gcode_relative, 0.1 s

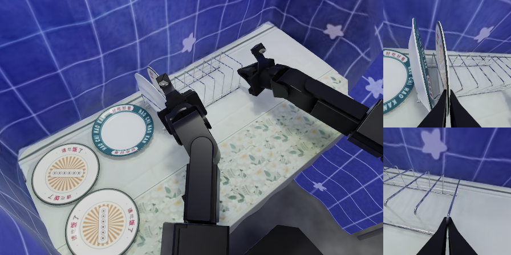R 580 -269 81, 89 11 -44, 15 -99 6, 2. L 570 -20 142, 80 -30 -52, -18 -95 27, 4. Camera 204 205 707, 42 -32 -85, -60 -80 0

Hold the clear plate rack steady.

T1 G91 G1 X0.0 Y0.0 Z0.0 A0.0 B0.0 C0.0 S0.0
T2 G91 G1 X-1.7 Y0.7 Z0.6 A0.0 B0.0 C0.0 S17.7
